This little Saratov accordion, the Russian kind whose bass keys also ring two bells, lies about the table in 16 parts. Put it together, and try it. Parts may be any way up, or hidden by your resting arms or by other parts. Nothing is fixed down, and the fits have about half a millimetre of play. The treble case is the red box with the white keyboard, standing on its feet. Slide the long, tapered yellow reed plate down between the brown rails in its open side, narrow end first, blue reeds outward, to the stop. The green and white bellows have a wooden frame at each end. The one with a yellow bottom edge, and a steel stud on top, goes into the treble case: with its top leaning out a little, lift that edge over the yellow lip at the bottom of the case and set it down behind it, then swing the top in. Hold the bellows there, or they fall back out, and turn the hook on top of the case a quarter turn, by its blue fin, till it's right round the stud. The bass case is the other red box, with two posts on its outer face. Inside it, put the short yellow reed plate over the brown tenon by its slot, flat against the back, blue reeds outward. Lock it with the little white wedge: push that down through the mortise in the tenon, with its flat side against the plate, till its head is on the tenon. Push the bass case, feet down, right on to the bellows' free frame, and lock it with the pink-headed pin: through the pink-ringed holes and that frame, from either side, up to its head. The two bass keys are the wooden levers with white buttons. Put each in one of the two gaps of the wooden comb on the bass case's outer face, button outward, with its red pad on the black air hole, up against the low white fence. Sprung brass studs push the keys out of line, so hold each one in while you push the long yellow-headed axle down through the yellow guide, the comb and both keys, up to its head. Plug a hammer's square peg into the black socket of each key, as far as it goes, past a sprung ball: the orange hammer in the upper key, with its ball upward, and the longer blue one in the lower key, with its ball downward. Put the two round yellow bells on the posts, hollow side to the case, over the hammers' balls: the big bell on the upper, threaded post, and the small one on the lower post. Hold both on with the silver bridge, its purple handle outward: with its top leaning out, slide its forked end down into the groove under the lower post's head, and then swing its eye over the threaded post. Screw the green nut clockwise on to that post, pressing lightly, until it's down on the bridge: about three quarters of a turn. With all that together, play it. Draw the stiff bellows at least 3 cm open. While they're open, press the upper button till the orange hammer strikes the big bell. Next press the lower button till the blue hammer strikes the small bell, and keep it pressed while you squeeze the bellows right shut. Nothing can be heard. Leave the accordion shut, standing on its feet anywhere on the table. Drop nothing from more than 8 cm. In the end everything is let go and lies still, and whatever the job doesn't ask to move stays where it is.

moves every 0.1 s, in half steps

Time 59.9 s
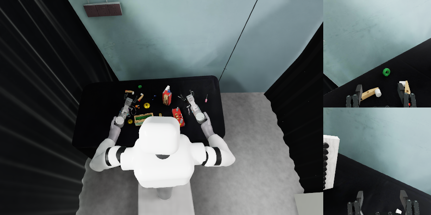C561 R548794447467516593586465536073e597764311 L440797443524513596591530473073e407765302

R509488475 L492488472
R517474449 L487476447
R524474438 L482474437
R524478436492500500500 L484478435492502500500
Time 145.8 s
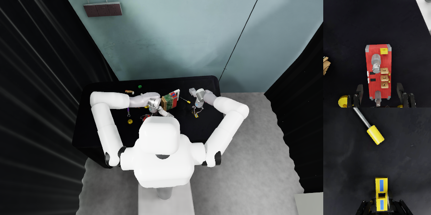C561 R568819412500600500594500534022e599704356 L484798390497600502455500411070e420694364

L500514498
L500514500498498496500
L500514500
L498514500498498496500
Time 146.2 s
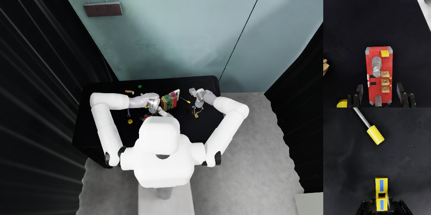C561 R568819412500600500594500534022e599704356 L484800390499600501455500410070e419696364

L498508498
L498504500
hold
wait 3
L500516500
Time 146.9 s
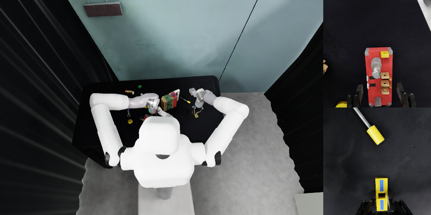C561 R568819412500600500594500534022e599704356 L484802390500600500456500410070e418697364

L500530500
L498530498
L500524498
L500522498
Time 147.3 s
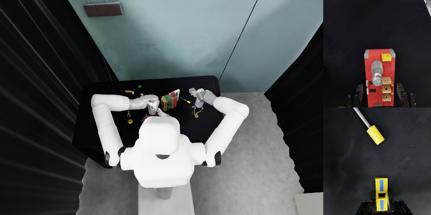C561 R568819412500600500594500534022e599704356 L484806390500600500456500410070e419700365

L500520498
L500512498
L500512500
L500514500
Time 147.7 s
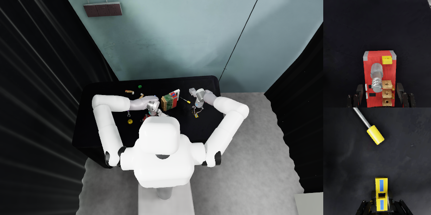C561 R568819412500600500594500534022e599704356 L484810390500600500456500410070e419702365

L500516498
L500514498
L500508500500502500460
L500502500500502500460
